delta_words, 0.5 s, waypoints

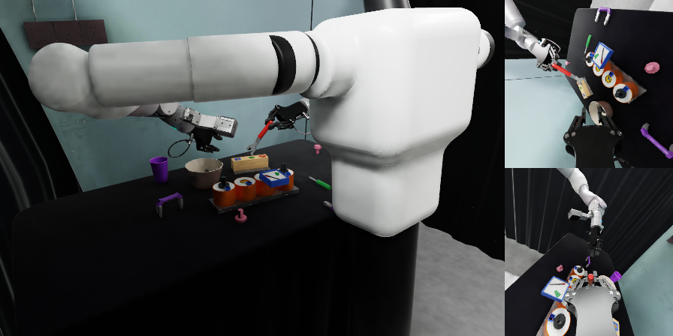R 50 283 1031, -80 23 -55, -58 -49 65, 14. L -109 320 959, 42 61 67, -24 79 -56, 30. Camera 525, 0 39 92, 100 1 0

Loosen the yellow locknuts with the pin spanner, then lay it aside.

R left 11 up 13 near 23 tipnear 9 ccw 1 close 14 L right 12 up 1 near 2 tipaway 12 cw 14 tipleft 11 open 2
